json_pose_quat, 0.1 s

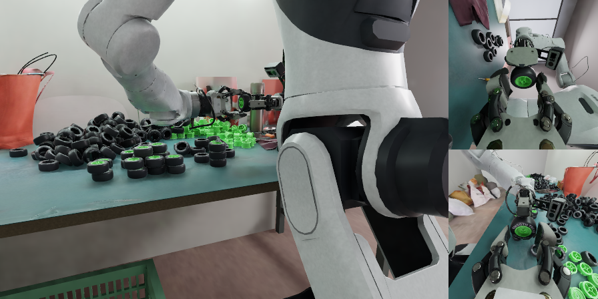R 320 23 178, 0 100 0, 100 0 0, 52. L 321 35 179, 0 -100 0, 0 0 100, 52. Camera -503 471 248, 89 -40 -23, -41 -91 0
{"right": {"position": [0.320, 0.023, 0.178], "rotation": [0.500, -0.500, -0.501, -0.499], "gripper": 0.052}, "left": {"position": [0.321, 0.035, 0.179], "rotation": [0.707, 0.707, 0.000, -0.001], "gripper": 0.052}}

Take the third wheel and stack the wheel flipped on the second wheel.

{"right": {"rotation": [0.500, -0.499, -0.501, -0.499], "gripper": 0.035}, "left": {"position": [0.322, 0.035, 0.179], "gripper": 0.038}}
